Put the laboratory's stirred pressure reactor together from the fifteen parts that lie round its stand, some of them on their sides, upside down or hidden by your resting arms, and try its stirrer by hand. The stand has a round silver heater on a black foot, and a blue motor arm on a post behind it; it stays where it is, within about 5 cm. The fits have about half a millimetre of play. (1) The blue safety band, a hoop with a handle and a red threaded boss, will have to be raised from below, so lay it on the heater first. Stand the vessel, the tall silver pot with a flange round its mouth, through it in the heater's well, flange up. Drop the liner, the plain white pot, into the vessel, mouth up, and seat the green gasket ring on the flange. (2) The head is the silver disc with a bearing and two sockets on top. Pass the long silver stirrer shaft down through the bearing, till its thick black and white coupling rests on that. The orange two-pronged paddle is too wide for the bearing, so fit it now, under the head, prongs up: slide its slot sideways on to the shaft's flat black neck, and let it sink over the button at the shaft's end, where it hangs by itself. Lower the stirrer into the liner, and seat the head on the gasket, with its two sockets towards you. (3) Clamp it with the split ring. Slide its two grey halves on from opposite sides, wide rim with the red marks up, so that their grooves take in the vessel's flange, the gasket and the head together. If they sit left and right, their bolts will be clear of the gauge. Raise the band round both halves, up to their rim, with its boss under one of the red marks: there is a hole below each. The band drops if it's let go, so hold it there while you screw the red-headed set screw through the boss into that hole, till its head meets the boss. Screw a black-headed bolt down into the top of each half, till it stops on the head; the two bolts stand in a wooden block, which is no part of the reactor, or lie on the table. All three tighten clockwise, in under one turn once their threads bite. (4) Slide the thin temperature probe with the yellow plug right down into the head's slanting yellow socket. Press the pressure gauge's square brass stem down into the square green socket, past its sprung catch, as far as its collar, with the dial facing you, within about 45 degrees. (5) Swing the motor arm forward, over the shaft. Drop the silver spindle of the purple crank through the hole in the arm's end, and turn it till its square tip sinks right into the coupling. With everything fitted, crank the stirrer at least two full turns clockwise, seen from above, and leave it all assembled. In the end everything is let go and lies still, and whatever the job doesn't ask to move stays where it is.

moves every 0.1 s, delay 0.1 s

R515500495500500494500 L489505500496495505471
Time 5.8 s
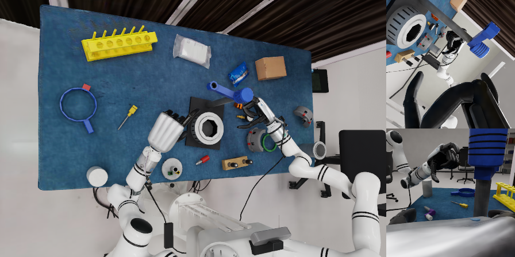C565 R636701280401502484484500599098e721642213 L585692268598514514503422562098e535665193

R529501491501501489500 L479511499493491509471
R547501488501502484500 L465515499488487513490
R554501484501502481500 L459519499486483517500
R559500483501502480500 L455520498485482518500
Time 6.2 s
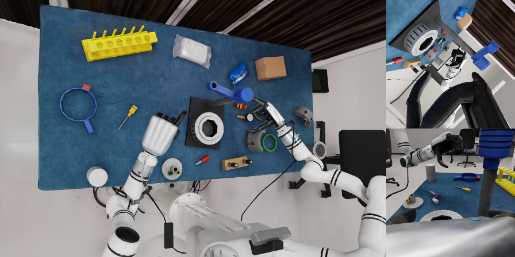C565 R652702275404524485485500599098e728632209 L574698268589536528504432573069e525656190

R560501481500502480500 L455521498484482517500
R560501481501502479500 L454521498484481517500
R560501482501503478500 L455521498484481517500
R560501482501503478500 L456521498484481517500
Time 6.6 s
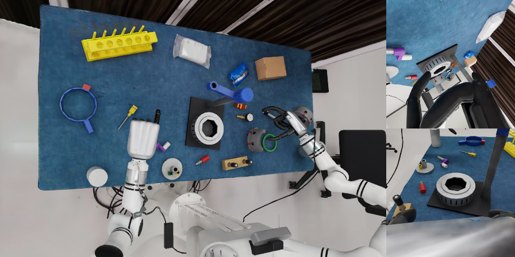C565 R676703268416553488487502599098e736617202 L555707267566565538499451587069e517646186

R560500481501502479500 L457520498485481517500
R560500481501502479500 L457520498485481517500
R560501481501502479500 L459521499485481517500
R559501481502503479500 L460520500486481517500
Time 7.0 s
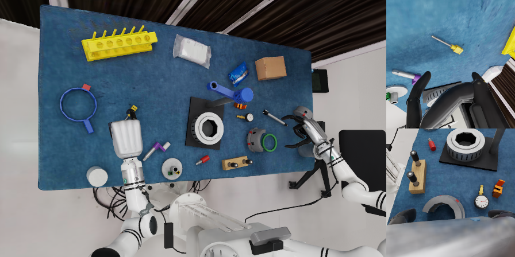C565 R700703261436576491490503599098e738605195 L536716265533588534485469594069e516644188

R560501481502503479500 L463521500486482516500
R559501481501503480500 L466519500487483514500
R559501481501502479500 L469517500489485513500
R558501481501502479500 L476514500491488511500
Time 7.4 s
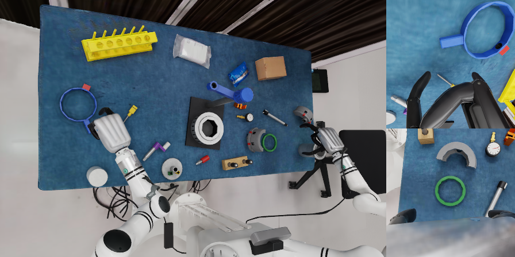C565 R724704255463593495493502600098e739599190 L521724265505598521468482593069e522646196

R556501481502503480500 L481512500493490509500
R551501483502503482500 L489508500496494505500
R545502484501502484500 L494505500497496503500
R536501488501501487500 L497502500
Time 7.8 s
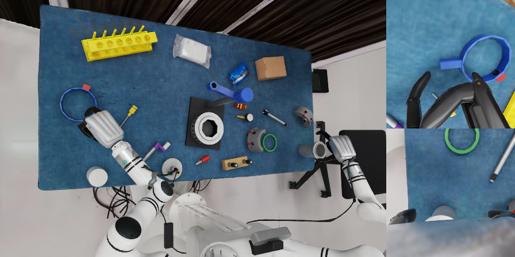C565 R746705248490599499496500600098e740599187 L515727264494599513460486591069e526649200

R529502490500502490500
R519501494500501494500
R511501496500500497500
R505500498
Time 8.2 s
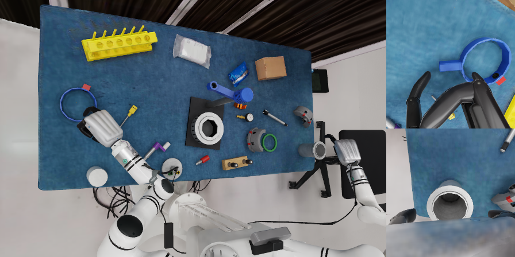C565 R754705246499600500497500600098e741600186 L514727264494599512459486590069e527650200

R501501499
hold
hold
hold
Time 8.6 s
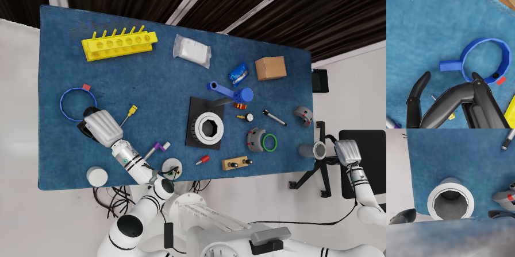C565 R754705246500600500497500600098e742602186 L515727264494599512459486590069e528650201

hold
R501508499 L500508501
R501514499 L500514502
R500516499 L502516502
R500509500 L502509502
R500507500 L501507501
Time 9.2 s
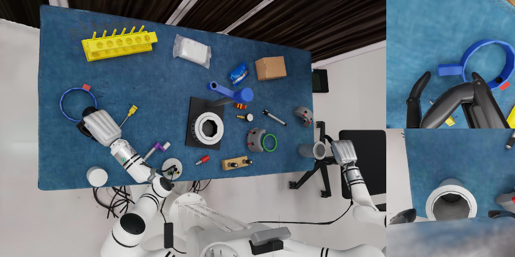C565 R755710245500600499497501600098e743605187 L514732265494599512459486590069e529653200

R500507500 L500507502
R500508500 L501508501
R500507500 L501507501
R501506500 L501507502
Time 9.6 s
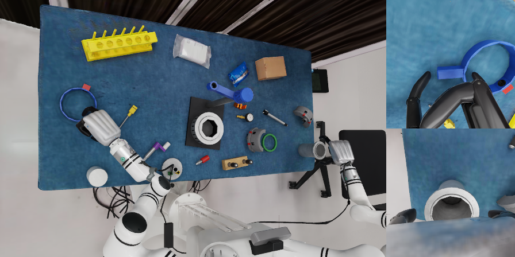C565 R755713245500600499497501600098e743608187 L514735265494599512459486590069e531655200

R500506500 L501507502
R500506501 L502507501501500499500
R500504501 L502504501
hold
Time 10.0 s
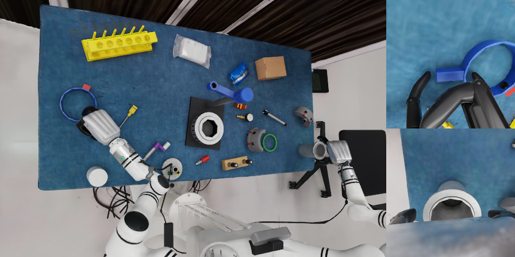C565 R755715245500600499497501600098e743610187 L514737266494599513458486590069e532656200

hold
hold
hold
R500500500501501500460 L500500500500500500460
R500500500501501500460 L500500499500500500460
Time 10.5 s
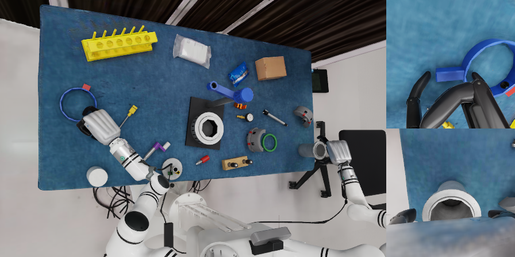C565 R755715245500600500497500600081e743610187 L514737266494599513459486590049e532656200

R499500500500500500460 L499500499500500500460
R499500500500500500460 L499500500499500500460
R499500500500500500460 L500500500499500500460
R499492500 L500493499
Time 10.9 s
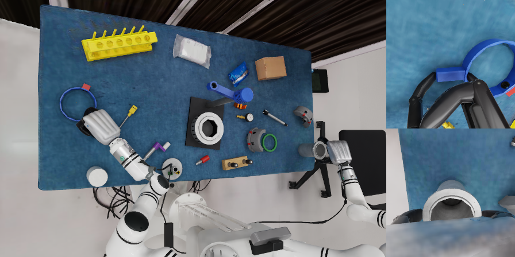C565 R755715245500600500497500600081e743609187 L514737266494599513459486590049e531655200

R499484500 L500485499
R502474502 L498475501
R503469502 L497469502
R503479501 L498479503
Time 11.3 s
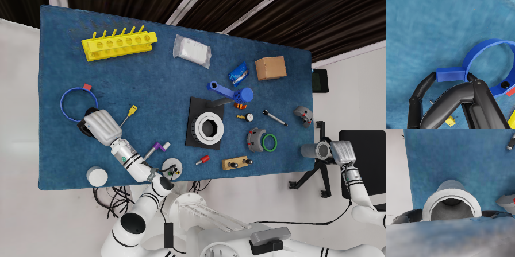C565 R754707245499600500497500600081e742604186 L515729265495599512459487590049e529652201

R503492501 L498491503
hold
R501499501 L500498501
R501498501
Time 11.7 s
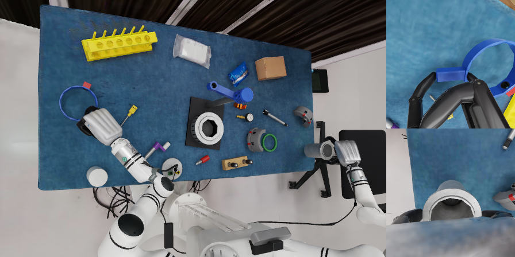C565 R754705245500600500497500600081e742601186 L515727265495599512459487590049e527649201

R501498501 L499498501
R501499501 L499499501
hold
hold
hold
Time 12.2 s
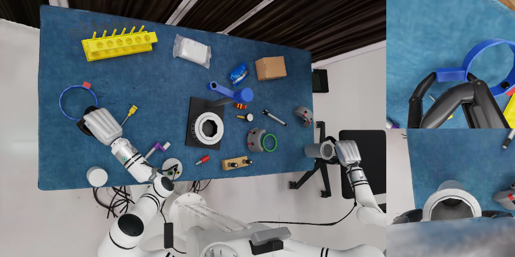C565 R755705245500600500497500600081e742601186 L514727266494599512459486590049e527649201

hold
L515498500501508500490
L529496499501515500490
L542494496500522500490
L548492496500525501490
L553492496501528501490
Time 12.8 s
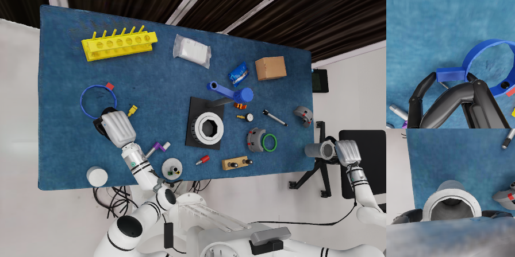C565 R755705245500600500497500600081e742601186 L531725265498599514486486598049e525646201

L556492497501529500490
L557491497500530500490
L557491497501530500490
L556491496501530501490
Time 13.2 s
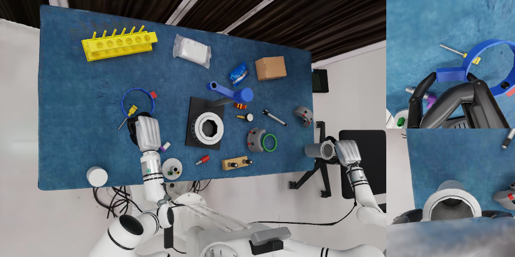C565 R755705245500600500497500600081e742601186 L554721265505599515527484595049e525641204

L557492495500530501490
L556494495500530500490
L554496493500530501490
L553497492500530502490
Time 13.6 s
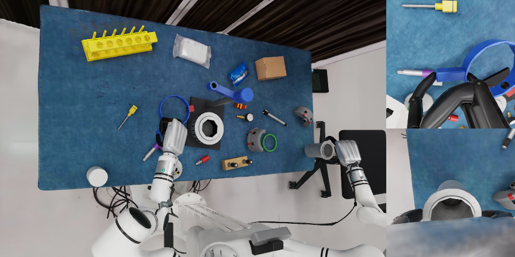C565 R755705245500600500497500600081e742601186 L577719263511599512564484575049e528635209

L553497492500530502490
L551499492500528502490
L548500492500527502490
L535506494500520501490
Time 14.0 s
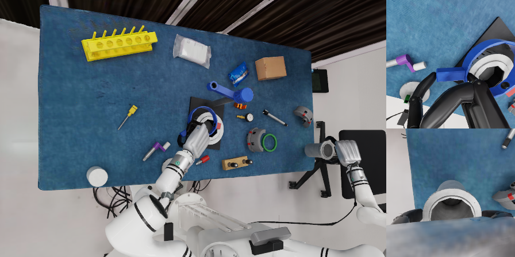C565 R755705245500600500497500600081e742601186 L599718260513599506588485545049e534631216

L523512495500513501490
L510517496499506501490
L504517497
L500513498
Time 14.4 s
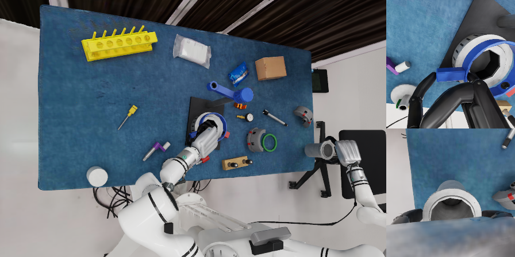C565 R755705245500600500497500600081e742601186 L604723260513599505593486534049e539632218

L500508498
L500503499
L500502499
L499501498
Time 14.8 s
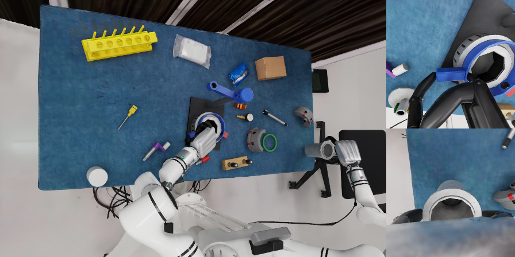C565 R755705245500600500497500600081e741601186 L604725260513599504593487534049e539634218

L499501498
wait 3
R490489502500496500490 L500501499500500500532
R480478504500493500490 L500501500500500500532
R467472507500489500490 L500500500500500500524
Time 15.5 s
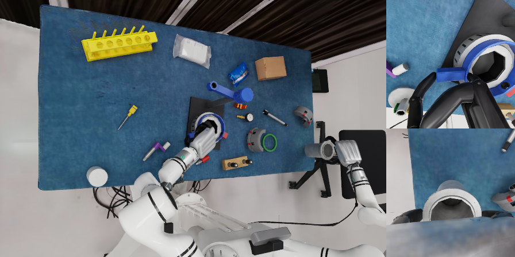C565 R751701246500600500492500600081e740597185 L604725259513599504593486534066e539634218

R460473507500486500490 L500500500500500500506
R450481509500483500490 L499493500
R446488510500482500490 L498486500
R441492511500480501490 L492478499502499502500
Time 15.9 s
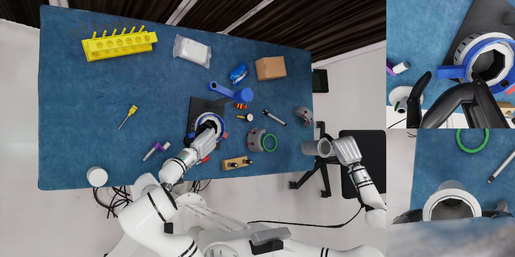C565 R732693249500600500470500595081e736590185 L604723259513599504593486534068e538632218

R441493511500480500490 L488474497503497503500
R441494511500480500490 L474473491505493505500
R440494511499480501490 L462473485507489507500
R440495511499480500490 L452475479507486509500
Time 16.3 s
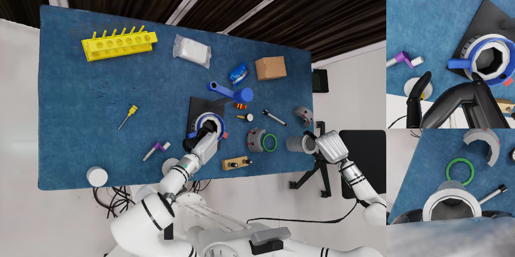C565 R708691253500600500445500583081e734588189 L595712254504599513591491540068e532624214

R439495511500479500490 L449475478508485510500
R438495511500479501490 L448475477508485510500
R440494511500479500490 L448476476508484510500
R441494511500480500490 L448483476509485510500
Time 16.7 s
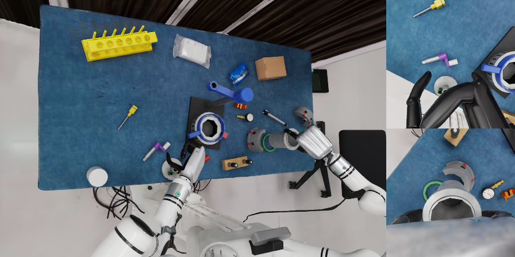C565 R684689257500600499423501564081e729588197 L574702245484595525583499556068e521624204

R440495512500479500490 L449491475509485510500
R441495512500479499490 L449505475509485510500
R441494512501479499490 L450516474510485509500
R441494511501480500490 L451521474510486510500
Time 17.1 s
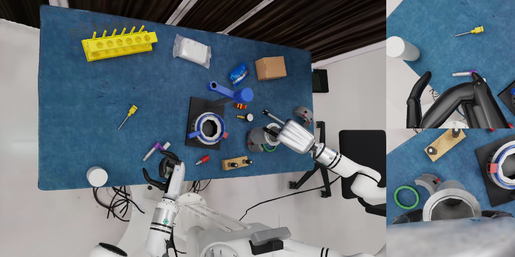C565 R660687261500600498408501540081e721589206 L553702235462587533569502572068e514634189

R441495512501479499490 L453522474509486510500
R442499512502479499490 L458519478508487509500
R443503512502480499490 L461517480508489508500
R450516509501483500490 L469513485507491507500
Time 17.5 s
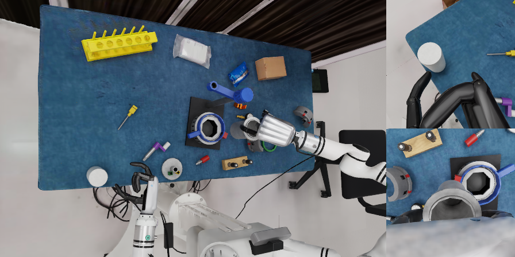C565 R636686265501600498401501513081e708594218 L535710225445576535555502584068e514648175

R457525508501484500490 L476511488505493506500
R472530504499490499490 L485507492504495503500
R483528502500494499490 L490504495502497502500
R493523501 L496501499
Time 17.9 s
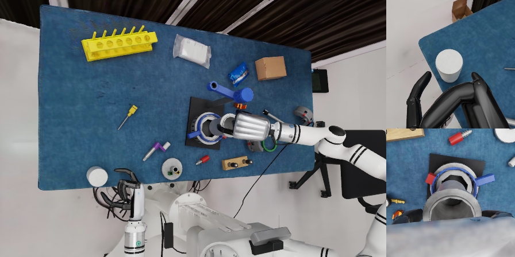C565 R624696267501600500400501497081e697603226 L528713221438571534549500587068e516653169

R498519500
R501512500
R501507499
R500503500 Le499499494
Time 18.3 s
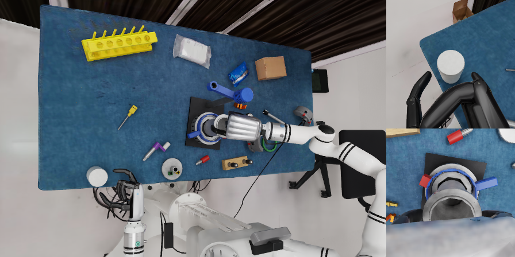C565 R623701267501600500400501496081e695608227 L528713221438570534549500587068e516654168

Le499499494
hold
hold
hold
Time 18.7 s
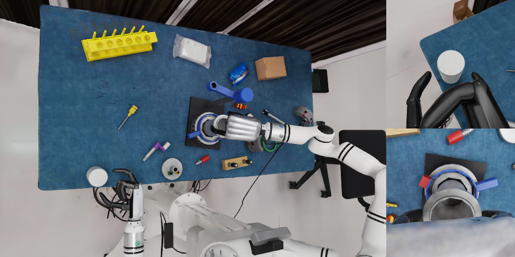C565 R623702267501600499400501496081e696609227 L528713221438570534548500588068e516654167

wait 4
R501501500
R501502499501500501490
R501505499
R500507498
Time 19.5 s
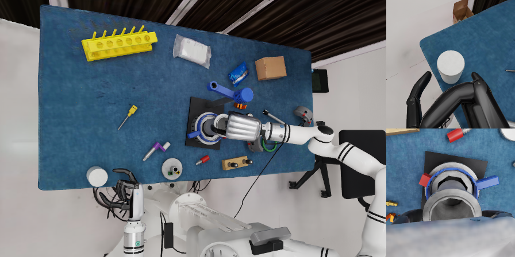C565 R623702267501600501400501496081e696610227 L528713221438570534548500588068e516653167

R500506499
R500506500
R500507500
R500507500
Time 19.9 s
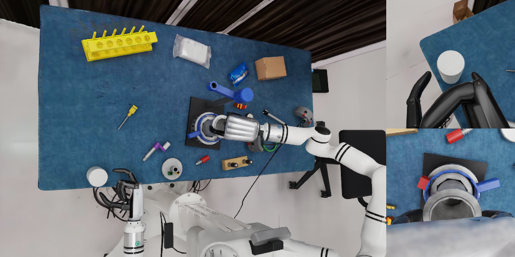C565 R623705267500600500400500496081e696612228 L528713221438570534548500588068e516653167

R500507500
R500507500
R500506500
R500506500
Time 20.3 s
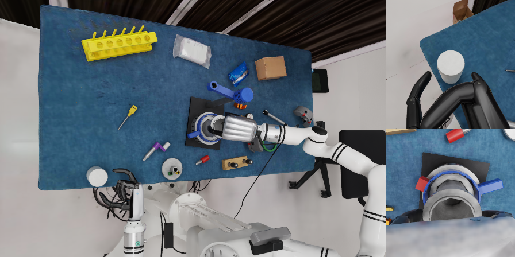C565 R623708267500600500400500497081e696614228 L528713221438570534548500588068e516653167

R500507500
R500507500
R500507500
R500507500
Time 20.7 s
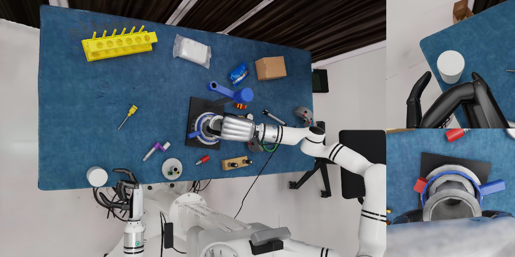C565 R623710267500600500400500497081e696616228 L528713221438570534548500588068e516653167

R500506499
R500500500
R500500500
hold
